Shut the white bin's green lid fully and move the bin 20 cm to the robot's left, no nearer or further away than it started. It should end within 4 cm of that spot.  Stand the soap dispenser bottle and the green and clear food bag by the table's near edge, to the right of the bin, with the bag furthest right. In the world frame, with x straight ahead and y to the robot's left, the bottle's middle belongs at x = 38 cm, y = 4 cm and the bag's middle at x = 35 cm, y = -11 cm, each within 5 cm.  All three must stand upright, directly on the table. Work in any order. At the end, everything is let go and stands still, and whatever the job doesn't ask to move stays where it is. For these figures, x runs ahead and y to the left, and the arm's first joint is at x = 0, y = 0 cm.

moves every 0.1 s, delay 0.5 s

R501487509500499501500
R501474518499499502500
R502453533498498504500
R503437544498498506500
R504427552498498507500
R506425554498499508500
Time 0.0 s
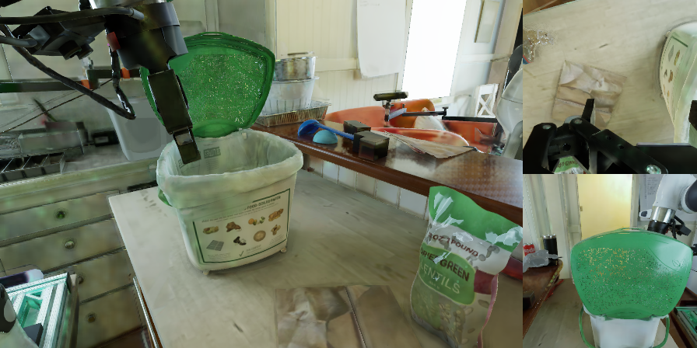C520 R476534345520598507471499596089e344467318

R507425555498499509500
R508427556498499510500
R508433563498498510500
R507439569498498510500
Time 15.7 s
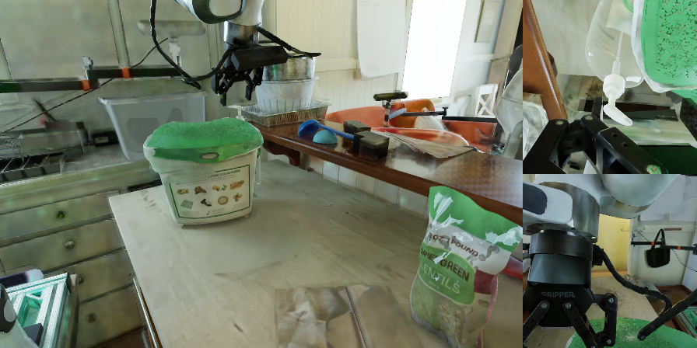C520 R481533469485589542415510448076e408460354

R497499501
hold
hold
R501501498
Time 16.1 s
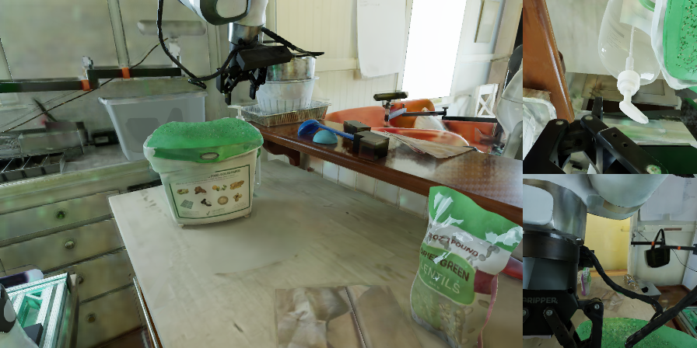C520 R483532471486589542415511448076e410461357

R502501498
hold
hold
hold
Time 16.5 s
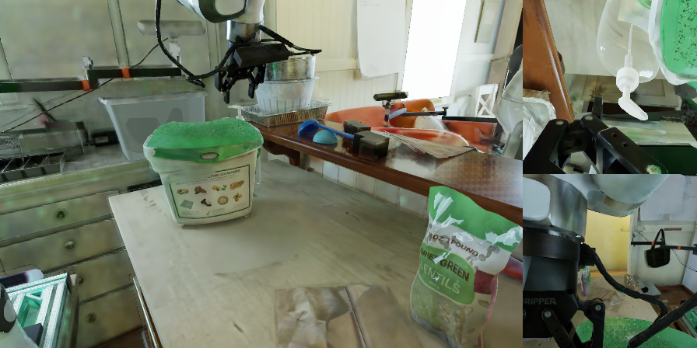C520 R482532472486590541414510449076e410461357

hold
hold
hold
hold
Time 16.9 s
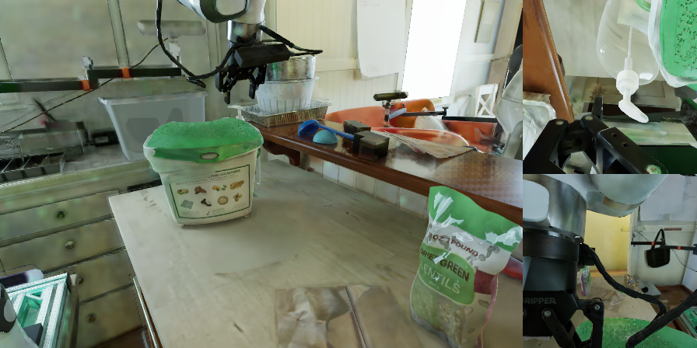C520 R483532471486590540414509450076e410461358

R499511506
R498523512
R498534518
R499541522
R500540522
R500537520
R501524514502501498460
R501512508502501498460
R502503504502501497460
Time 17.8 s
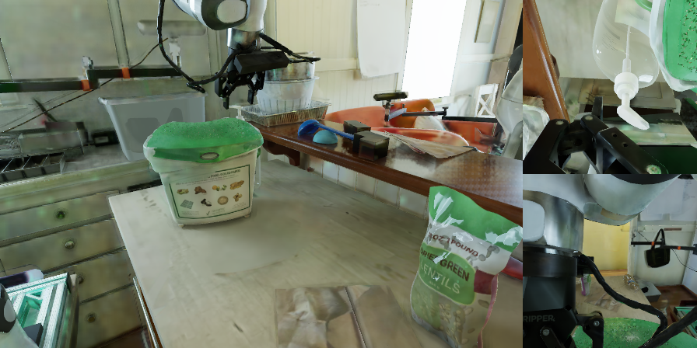C520 R481539474484591539415507449076e412463360

R502499503503501497460
R502499503502501497460
R501499502502501498460
R500500501502500498468
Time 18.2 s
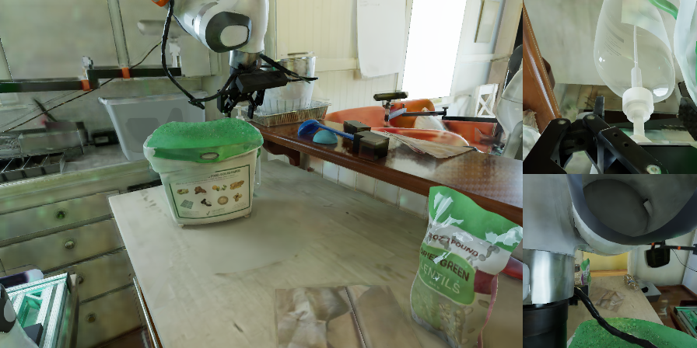C520 R481548479483591538415506448063e415465364

R500501499501500499471
R500500497501500499472
R499500496500500500472
R499500496
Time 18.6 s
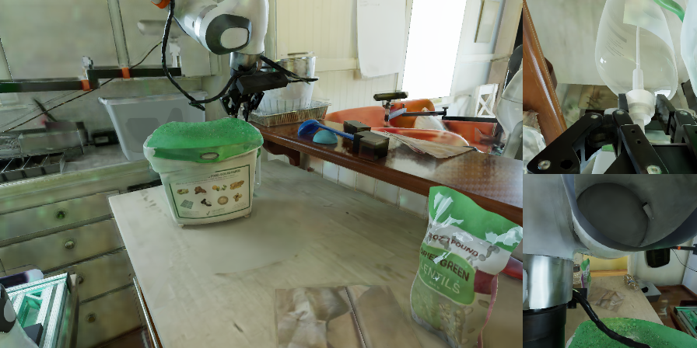C520 R481548480485591540414508449030e415465364

R499500496
R499500497
R499500498
R499483499
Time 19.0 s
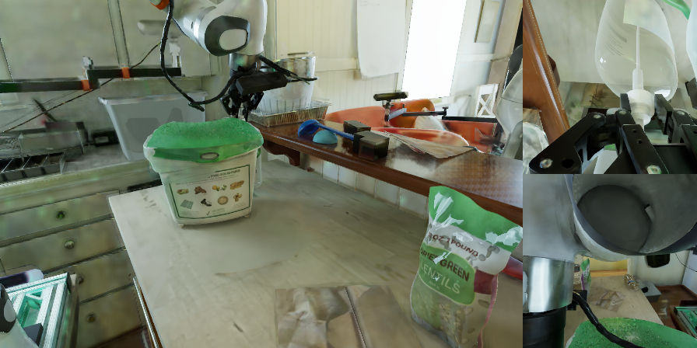C520 R481548480486590541414509449029e415465364

R499466500
R499457500
R499453500
R499465500
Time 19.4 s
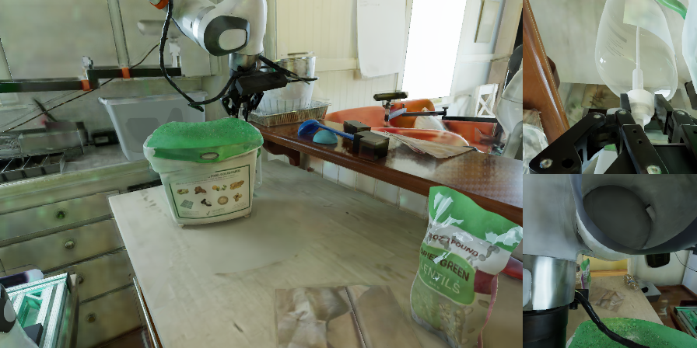C520 R481548479486590541414509450029e414465363

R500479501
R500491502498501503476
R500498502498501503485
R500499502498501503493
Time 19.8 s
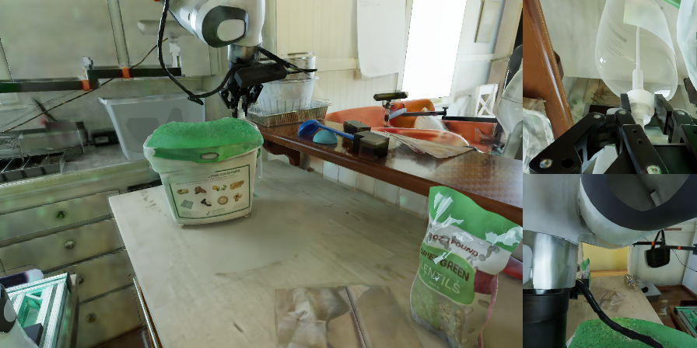C520 R481540479487590542415512449029e413464362

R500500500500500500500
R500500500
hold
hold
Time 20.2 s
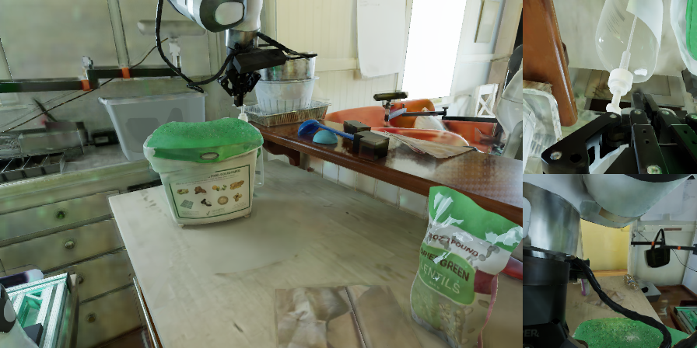C520 R481535479488590542415513448001e412463360

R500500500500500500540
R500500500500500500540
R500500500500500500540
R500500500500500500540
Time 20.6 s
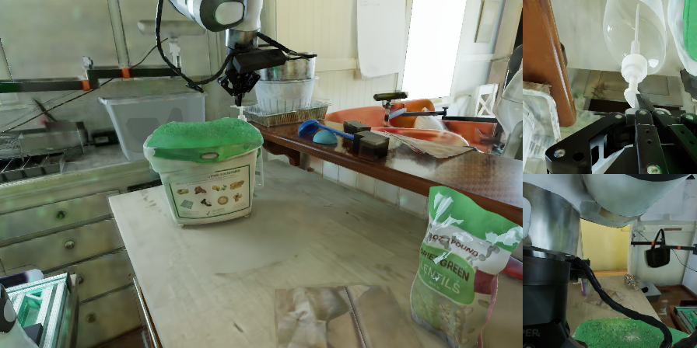C520 R481535479487590542415512448000e412463360

R500500500500500500540
R500500500500500500540
R500500500500500500530
R500500500500500500521
